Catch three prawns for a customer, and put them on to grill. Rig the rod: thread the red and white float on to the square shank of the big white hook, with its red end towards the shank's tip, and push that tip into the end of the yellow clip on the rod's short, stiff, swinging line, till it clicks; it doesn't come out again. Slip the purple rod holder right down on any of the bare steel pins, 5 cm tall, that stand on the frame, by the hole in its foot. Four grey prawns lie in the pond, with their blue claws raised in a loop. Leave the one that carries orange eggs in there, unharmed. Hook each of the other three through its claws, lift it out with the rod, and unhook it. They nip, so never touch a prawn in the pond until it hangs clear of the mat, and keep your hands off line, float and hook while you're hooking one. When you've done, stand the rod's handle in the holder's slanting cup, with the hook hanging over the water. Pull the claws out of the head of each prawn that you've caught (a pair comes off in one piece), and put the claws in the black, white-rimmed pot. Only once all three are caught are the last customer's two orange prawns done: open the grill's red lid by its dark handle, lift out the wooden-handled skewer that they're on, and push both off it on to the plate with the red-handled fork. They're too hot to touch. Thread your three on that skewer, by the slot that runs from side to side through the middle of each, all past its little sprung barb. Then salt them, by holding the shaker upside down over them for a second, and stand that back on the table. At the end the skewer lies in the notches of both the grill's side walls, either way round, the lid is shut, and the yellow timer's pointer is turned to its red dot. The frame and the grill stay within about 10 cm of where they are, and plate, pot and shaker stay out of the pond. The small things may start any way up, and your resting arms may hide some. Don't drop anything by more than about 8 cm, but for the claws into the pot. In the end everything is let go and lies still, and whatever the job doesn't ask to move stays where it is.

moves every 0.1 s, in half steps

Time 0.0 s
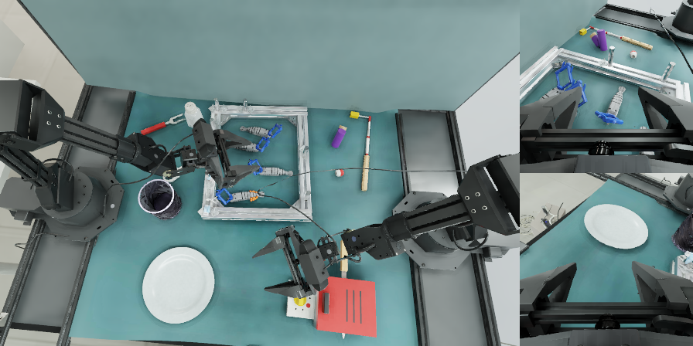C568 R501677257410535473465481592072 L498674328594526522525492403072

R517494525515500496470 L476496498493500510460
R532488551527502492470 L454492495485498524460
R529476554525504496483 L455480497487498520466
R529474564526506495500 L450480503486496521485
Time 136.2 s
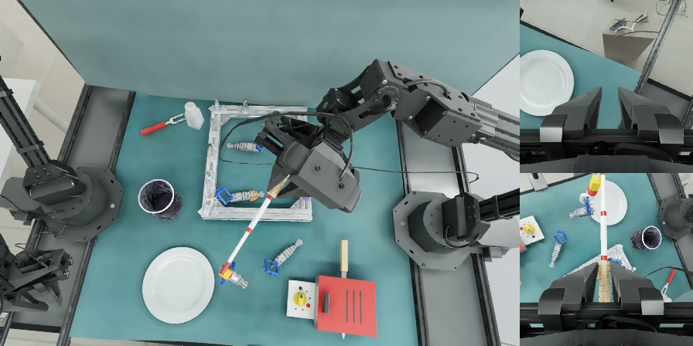C568 R508612285451581467418470548014 L402651244515582444404498471019

R506530462493462513490
R509532463493462513490
R508538464491464512490
R506542465490468510490
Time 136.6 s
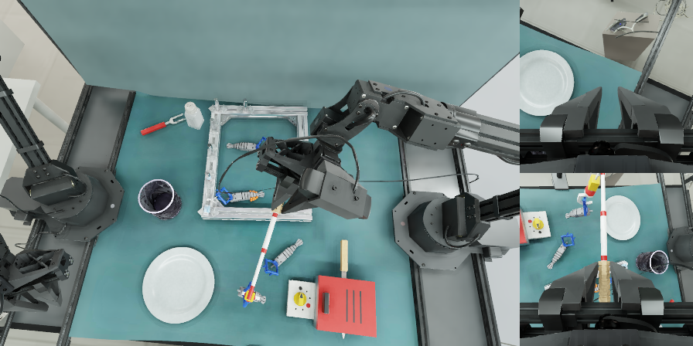C568 R510621280457578455410466526014 L402651244515582444404498471019

R500544467490472510490
R493544470490476510490
R482548476488480507490
R474554479488482504490
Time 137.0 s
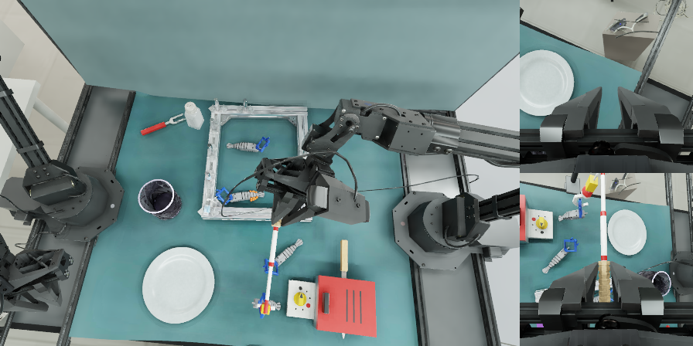C568 R509630276462575446408462512014 L402651244515582444404498471019

R466556486490488503490
R461554489490492503490
R454554490491496502490
R450552493493498500490
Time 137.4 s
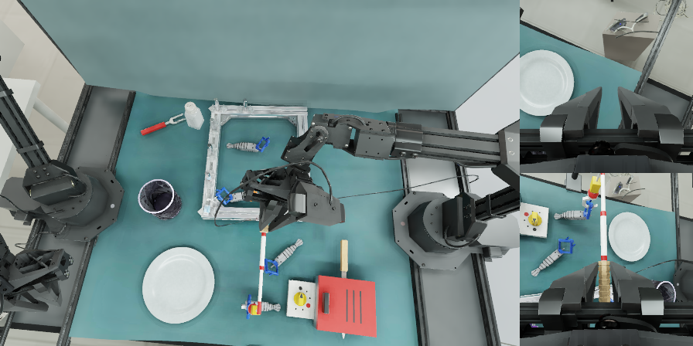C568 R504641276464574443408461507014 L402651244515582444404498471019

R445552494493500500490
R442544494492500503490
R457522490492502503490
R461516489494502505490
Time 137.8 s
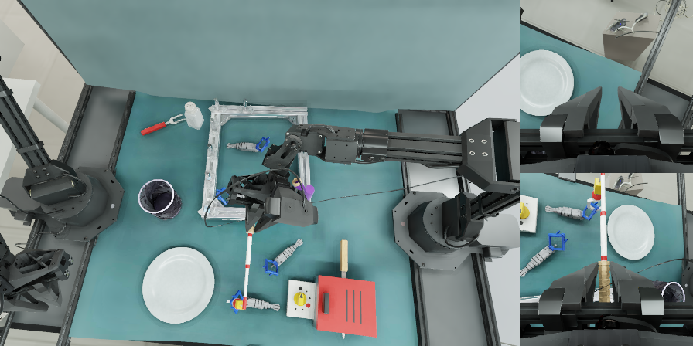C568 R497651277465574442408463508014 L402651244515582444404498471019

R461514489495500506490
R467514487495500504490
R471510485495500504490
R472508483494498505490
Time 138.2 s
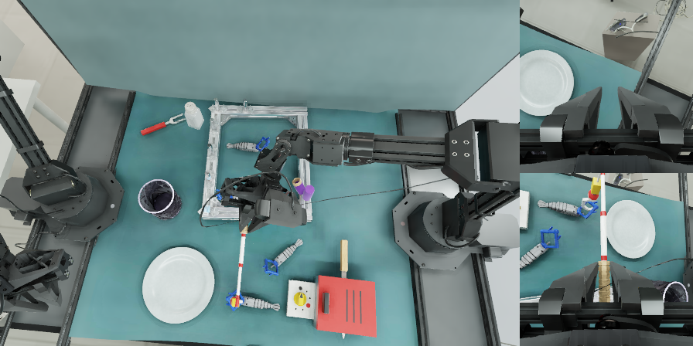C568 R493656278465574442408462508014 L401651244515582444404498471019

R473508485494500505490
R478498484494500505490
R481494485496500505490
R482496483495500504490
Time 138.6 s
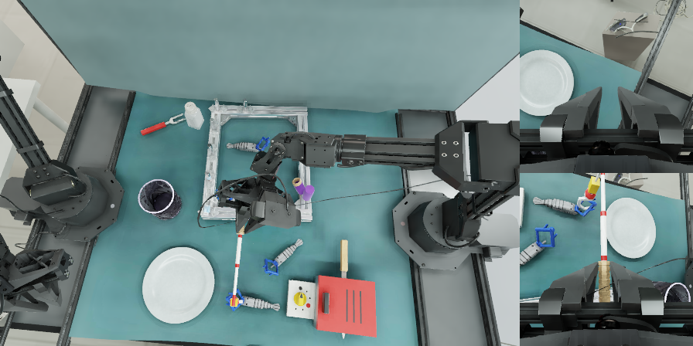C568 R492659278465574442408462508014 L401651244515582444404498471019

R482498483494500505490
R483500485495498504490
R483496485495500504490
R485496484495500504490
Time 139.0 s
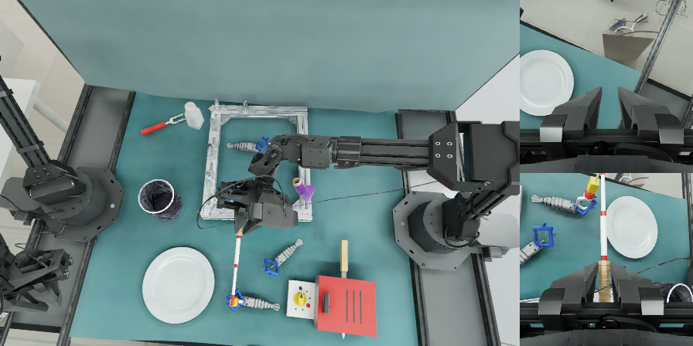C568 R491661278465574442408463508014 L401651244515582444404498471019

R487494483496500505490
R488490484494500505490
R489488483494500505490
R489488483494500502490
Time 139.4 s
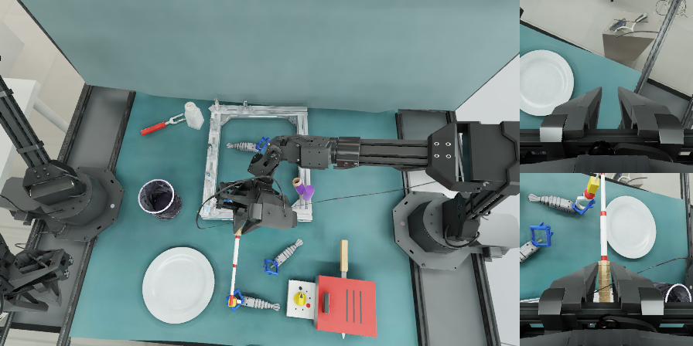C568 R490661278464573442408461508014 L401651244515582444404498471019

R491490484
R492490486494500502490
R491486484495500504490
R491486484495500504490
R491490484
R491486484495500504490
R491486484
R491488484495500504490
R491486484495500504490
R492488486
R492486486495500504490
R491488484
R491486482495500504490
R492488483
R492488483494500502490
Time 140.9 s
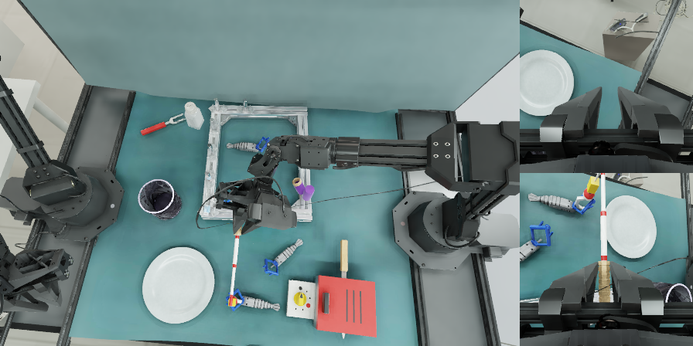C568 R490661278465573442408462508014 L402651244515582444404498471019

R492488483
R492488483494500502490
R492488483494500502490
R491488484
R497478482
R503468480
R515468476495500504490
R525470476496500505490
R533474477495500504490
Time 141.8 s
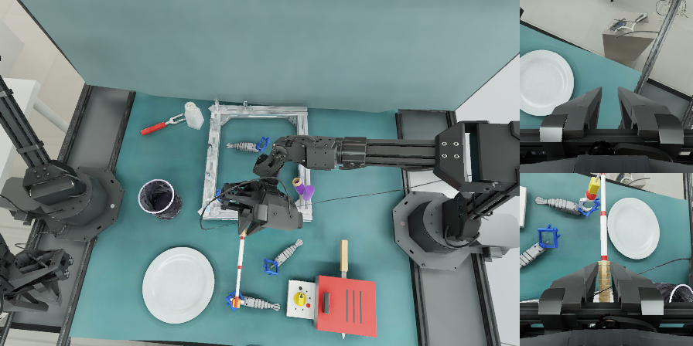C568 R494661277465574442408463508014 L402651244515582444404498471019

R535476476495500504490
R521472479495500506490
R508470481495500506490
R499466483494500505490
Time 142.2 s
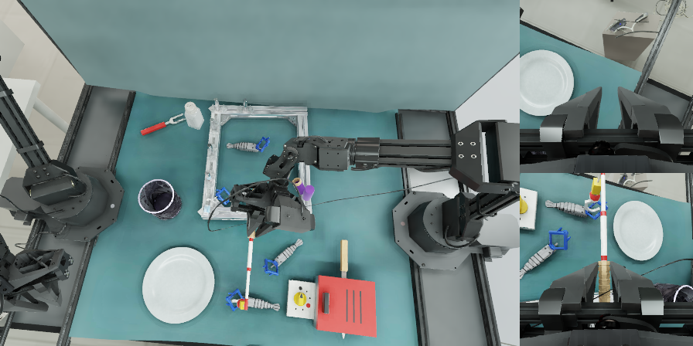C568 R498660276465574442408462507014 L402651244515582444404498471019

R498468484495500504490
R498466484495502504490
R496464485496502505490
R496464485495500506490
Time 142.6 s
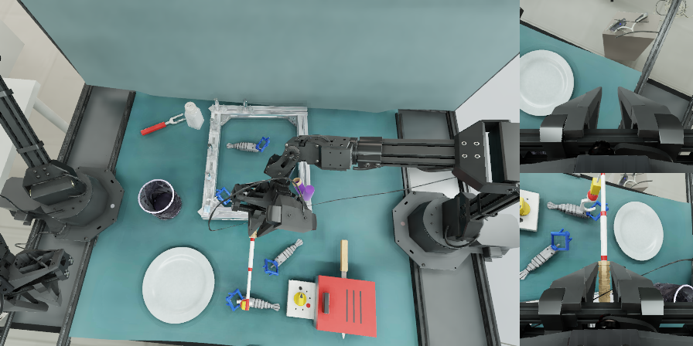C568 R499658276466574442407463508014 L402651244515582444404498471019

R495462484495500506490
R493446485495500506490
R492426486496500505490
R490414487495500506490
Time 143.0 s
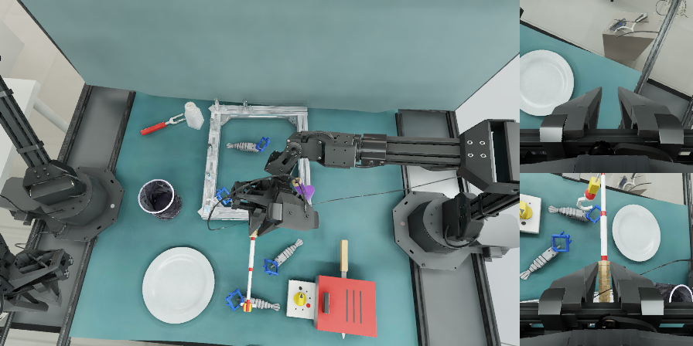C568 R499653276466574442407464508014 L402651244515582444404498471019

R492410486496500508490
R493432488496500508490
R493452488498500507490
R492466486496500505490
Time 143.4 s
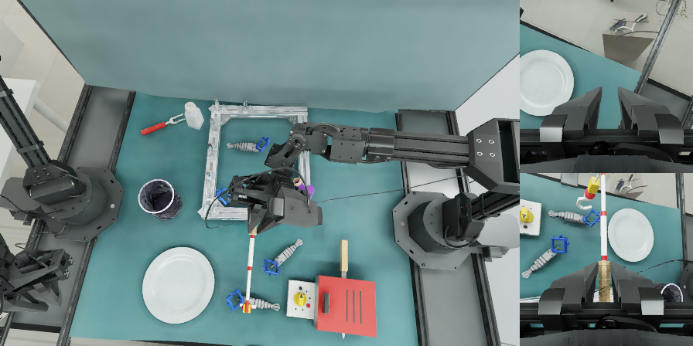C568 R499647276466574442407463508014 L402651244515582444404498471019

R492470486495500506490
R492470483495500506490
R493472485495500506490
R492472486495500506490
R493472485495500506490
R492472486495502506490
R492472486495500506490
R492472486495500506490
R492474486495500506490
R492472486495502506490
R492472486495500506490
R507472512495510506490
R522472539495518506490
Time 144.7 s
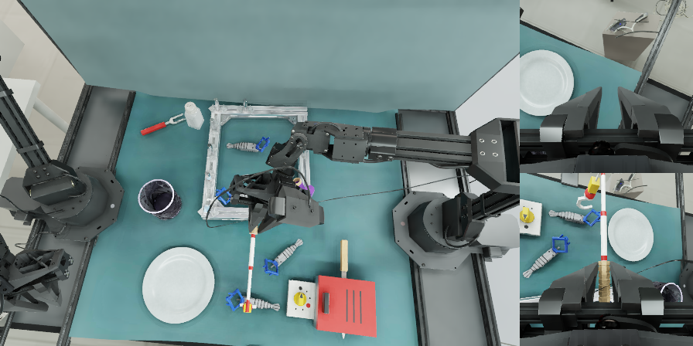C568 R500646277465574443408463509014 L402651244515582444404498471019

R533474560495526506490
R523478550495522506490
R525480546495520506490
R529482551495522504490
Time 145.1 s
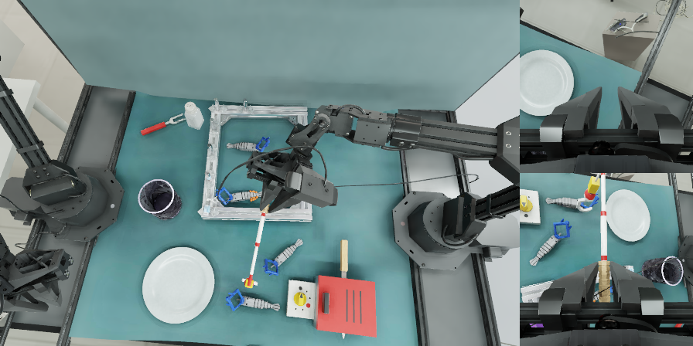C568 R506645288457574448410462521014 L402651244515582444404498471019

R535480562495526504490
R524482547496520505490
R526484548496520505490
R529486551494522505490
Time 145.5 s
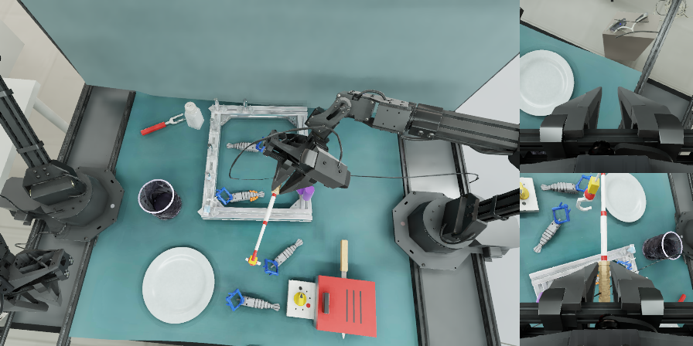C568 R512645298451574454413462531014 L402651244515582444404498471019

R534486564494526505490
R523486550494520505490
R524486547496520505490
R526486553496522505490
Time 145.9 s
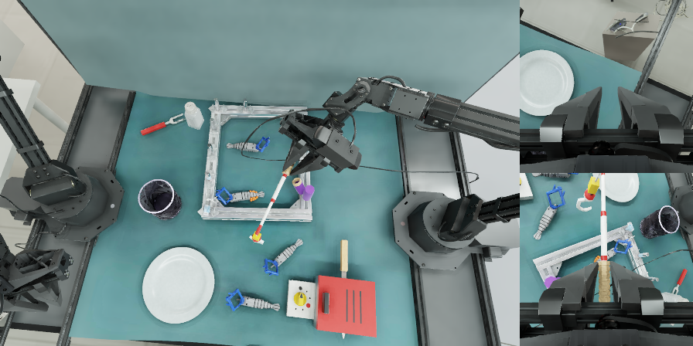C568 R518644308445573460418461542014 L402651244515582444404498471019

R531484564496526505490
R523486550496520505490
R522488549496520505490
R526488553496522505490
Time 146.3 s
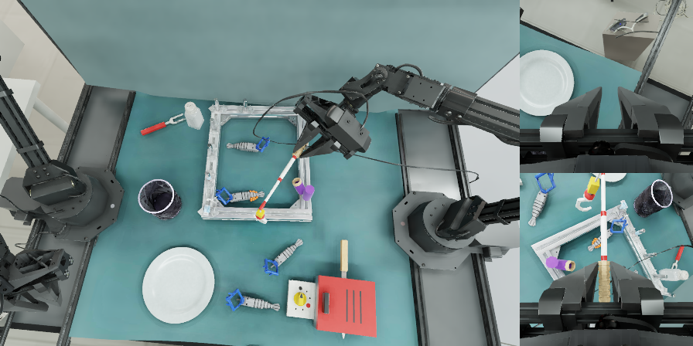C568 R523644319440573467424461552014 L402651244515582444404498471019

R531488567496526505490
R523488550496520505490
R523488550496520505490
R525488556496520505490
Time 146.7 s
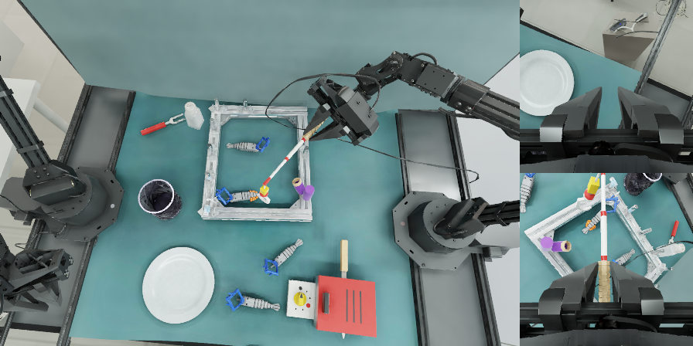C568 R529644329437573475431461561014 L402651244515582444404498471019

R531488567495524506490
R523488553496520505490
R522488551498520507490
R523486553498520507490
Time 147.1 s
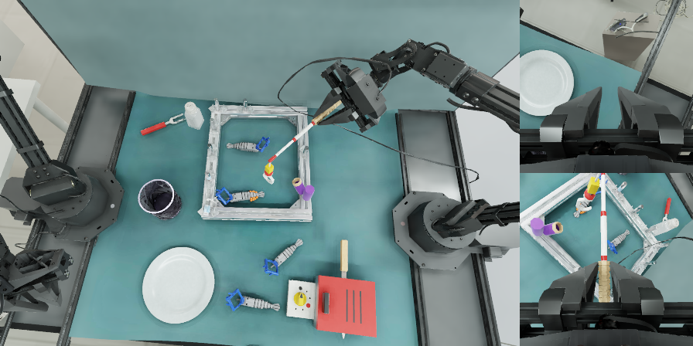C568 R535643339434573483439461569014 L401651244515582444404498471019

R525488559498522507490
R520488553498520507490
R507488535498514507490
R502494529498510507490
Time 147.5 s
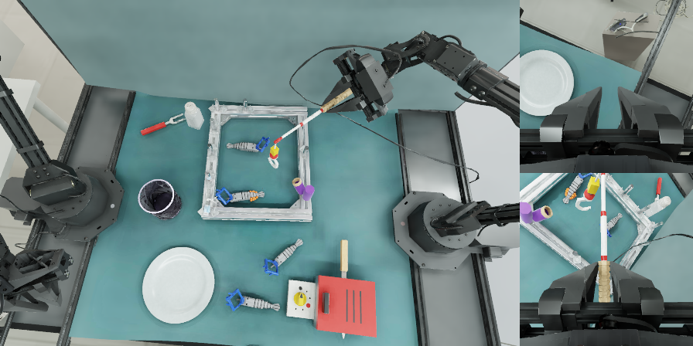C568 R540643347432573489446461575014 L401651244515582444404498471019

R498500527496508505490
R499502528496510505490
R498502524496508505490
R497500522498508507490
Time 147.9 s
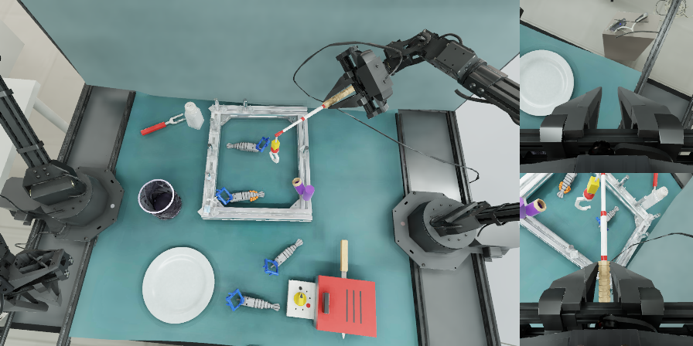C568 R542645350432573492449461577014 L401651244515582444404498471019

R497500520499508506490
R496504518496506505490
R498506517496506505490
R497504512495506504490
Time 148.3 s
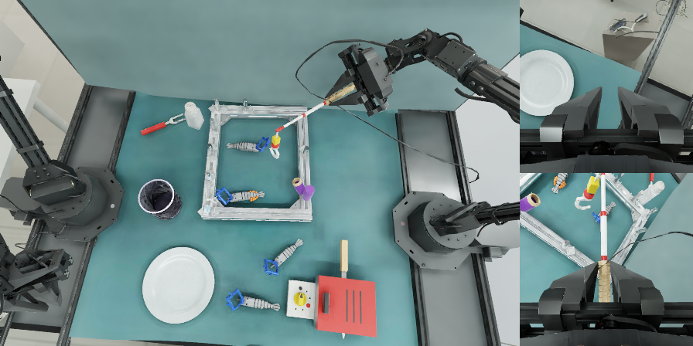C568 R543645353431572494451460578014 L401651244515582444404498471019

R493500508496504505490
R492500503495502504490
R492500503495502504490
R492500503495502504490
R490498503496502505490
R490498503496502505490
R492498503496504505490
R491498502496502505490
R491498502495502504490
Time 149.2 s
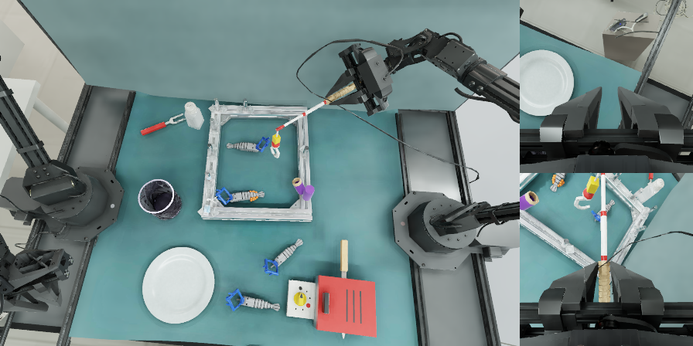C568 R543646353431572495452460578014 L401651244515582444404498471019

R490496503496502505490
R490496503496502505490
R491496504496502505490
R492496503496504505490
R490496503496502505490
R491520504496502505490
R492540509496502505490
R493546510495504504490
R493542508494504505490
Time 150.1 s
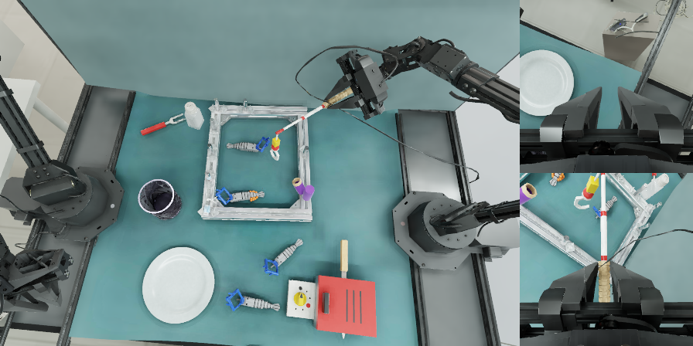C568 R543652354431572495451460577014 L401651244515582444404498471019

R491524504494504505490
R491520504494504505490
R490520503496504505490
R491522502495502504490
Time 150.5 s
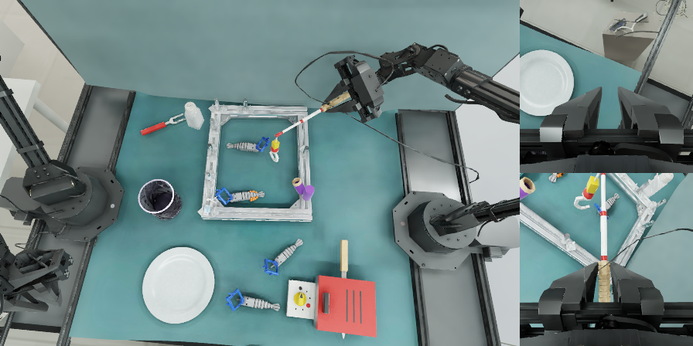C568 R543656355431572495452460578014 L401651244515582444404498471019

R493520500495502504490
R491518502495504504490
R491516502496504505490
R491518502496504505490
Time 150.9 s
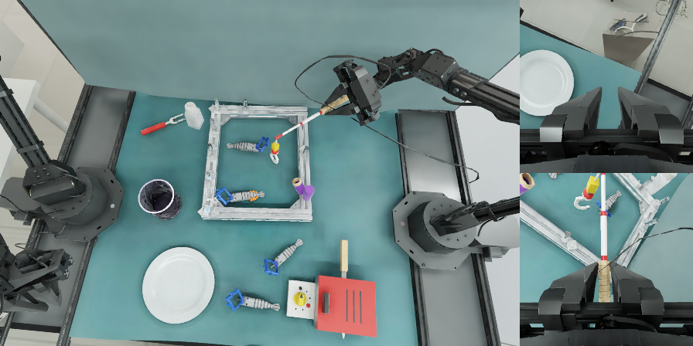C568 R543659355431572495452459578014 L401651244515582444404498471019

R491512502495502504490
R491504502495502504490
R491500502494502505490
R491500502496502505490
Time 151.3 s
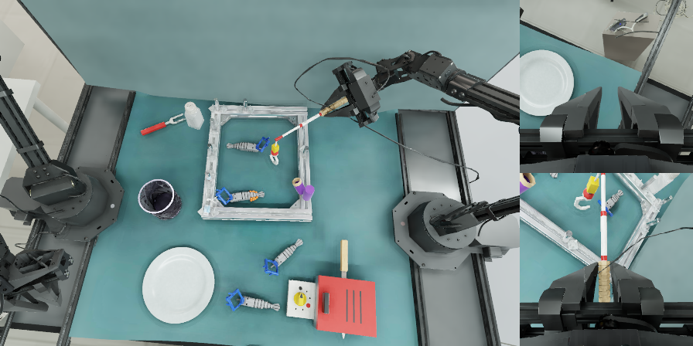C568 R543660354431572494451460578014 L401651244515582444404498471019

R491498502496504505490
R492498503496504505490
R491500502495504504490
R491498502495502504490
R492498503495504504490
R491498502495504504490
R492498503
R491498502
R491498502
R492498503496504505490
R492498503
R491498502
R491498502
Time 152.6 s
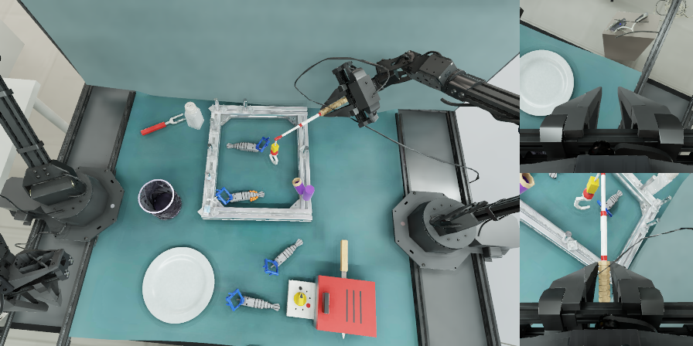C568 R543660354430572495452460578014 L401651244515582444404498471019

R493500500
R494500502
hold
hold
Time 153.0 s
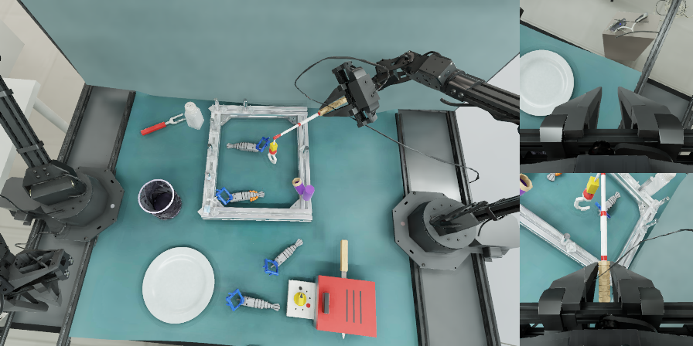C568 R542660355430571495453460579014 L401651244515582444404498471019

hold
R493500510
R491504517
R487500525
R486498528
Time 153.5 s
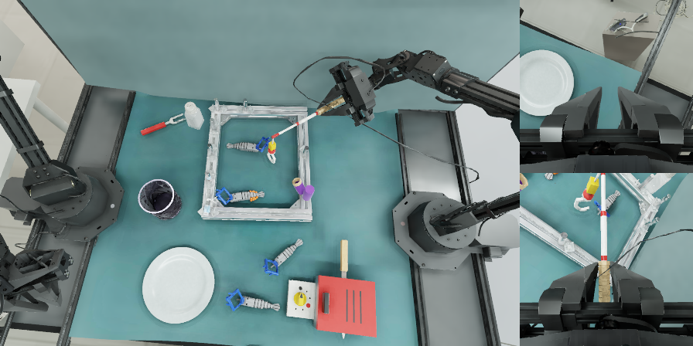C568 R541662356430571494454461580014 L401651244515582444404498471019

R485490529
R486482528
R487478525
R487478525
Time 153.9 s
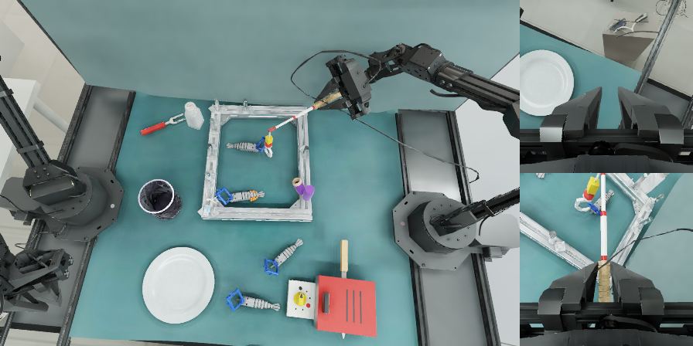C568 R539660360429571494454461579015 L401651244515582444404498471019

R491484517
R493488510
R494474509
R494458509
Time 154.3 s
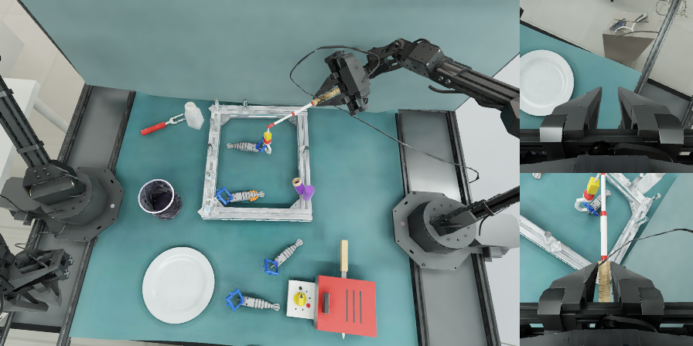C568 R539658362430571494454461580015 L401651244515582444404498471019

R492440516
R491428522
R484416522
R476410521
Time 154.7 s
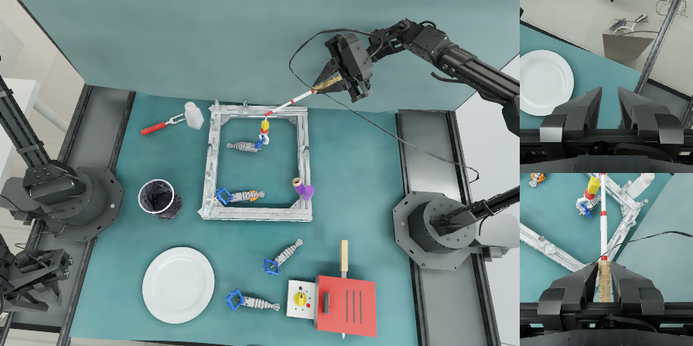C568 R537648365430571494454462580015 L401651244515582444404498471019

R467404516
R457404510
R455404504
R461402502
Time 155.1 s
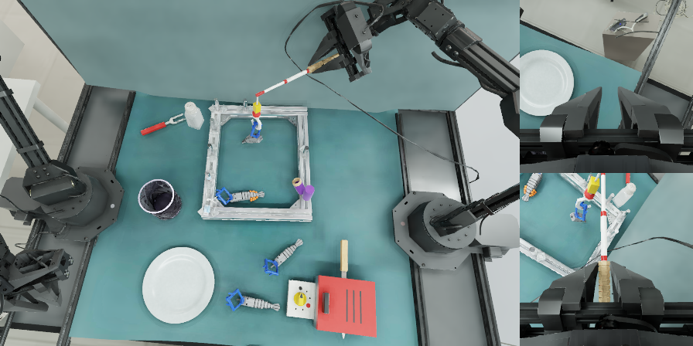C568 R532633368430571494455462581015 L401651244515582444404498471019

R470398500
R477396500
R482394499
R483396498
